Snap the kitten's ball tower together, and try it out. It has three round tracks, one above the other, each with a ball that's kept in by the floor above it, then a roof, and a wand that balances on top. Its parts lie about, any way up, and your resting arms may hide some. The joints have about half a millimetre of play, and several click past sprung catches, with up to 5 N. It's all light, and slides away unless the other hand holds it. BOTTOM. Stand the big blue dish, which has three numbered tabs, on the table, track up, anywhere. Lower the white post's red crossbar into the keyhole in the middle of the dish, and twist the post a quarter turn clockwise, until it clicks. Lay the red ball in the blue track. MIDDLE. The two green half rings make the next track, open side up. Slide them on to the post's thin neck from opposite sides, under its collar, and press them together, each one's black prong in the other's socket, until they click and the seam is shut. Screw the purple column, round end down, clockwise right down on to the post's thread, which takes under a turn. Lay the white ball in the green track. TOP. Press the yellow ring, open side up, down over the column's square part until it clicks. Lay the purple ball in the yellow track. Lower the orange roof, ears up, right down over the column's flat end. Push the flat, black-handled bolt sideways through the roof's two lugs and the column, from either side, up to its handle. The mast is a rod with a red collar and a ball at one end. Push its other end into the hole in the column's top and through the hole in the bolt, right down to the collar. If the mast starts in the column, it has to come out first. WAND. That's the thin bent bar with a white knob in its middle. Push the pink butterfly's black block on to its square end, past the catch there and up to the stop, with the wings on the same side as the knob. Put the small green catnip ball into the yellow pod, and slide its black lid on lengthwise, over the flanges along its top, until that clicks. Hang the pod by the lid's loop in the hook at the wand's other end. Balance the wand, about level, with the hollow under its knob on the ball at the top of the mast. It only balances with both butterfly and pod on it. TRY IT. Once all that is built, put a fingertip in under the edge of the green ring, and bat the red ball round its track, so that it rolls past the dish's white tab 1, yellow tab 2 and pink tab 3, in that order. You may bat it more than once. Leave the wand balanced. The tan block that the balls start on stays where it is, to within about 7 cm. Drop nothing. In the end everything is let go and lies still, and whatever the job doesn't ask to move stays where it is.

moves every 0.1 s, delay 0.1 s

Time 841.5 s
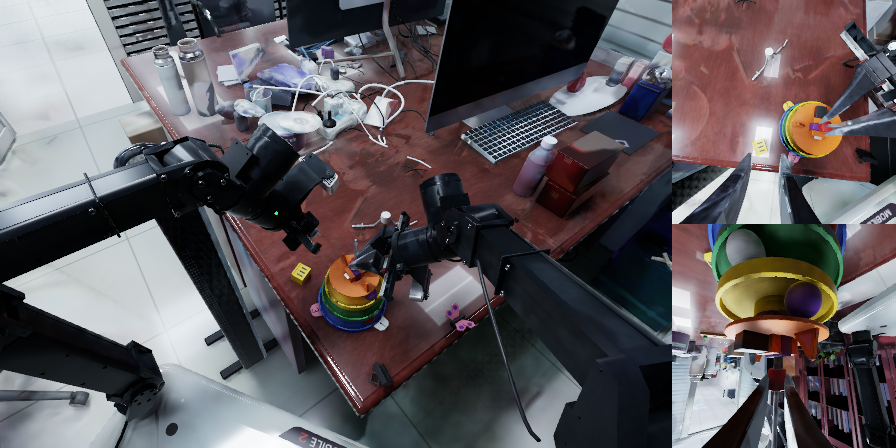C550 R507628341427565522469498405015 L487615351545581539561504421027

R499506500
R499507500
R500508501
R500507500
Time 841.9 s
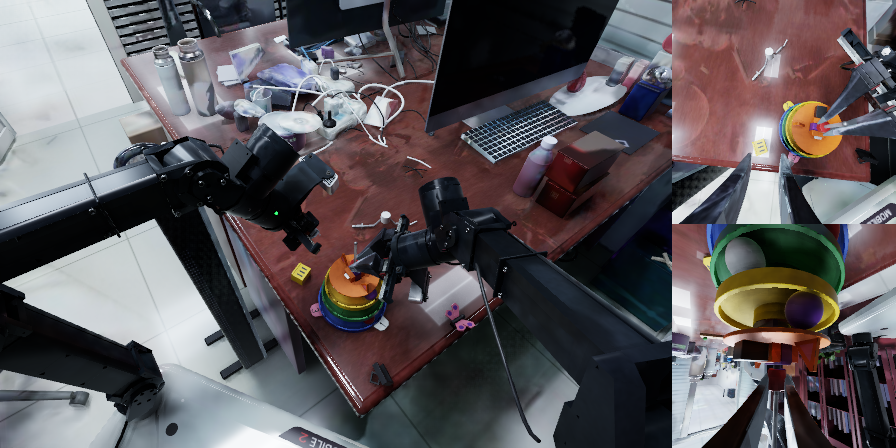C550 R507631341427565522469498405015 L487615351545581539561504421027

R500504500
R500504500
R500504500
R500504500
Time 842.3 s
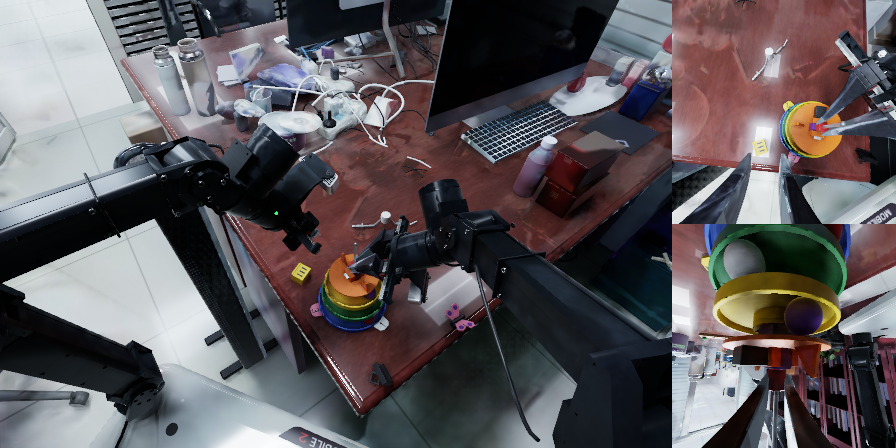C550 R507631341426564522470498405015 L487615351545581539561504421027

R500504500
R501504500
R501504500
R501504500
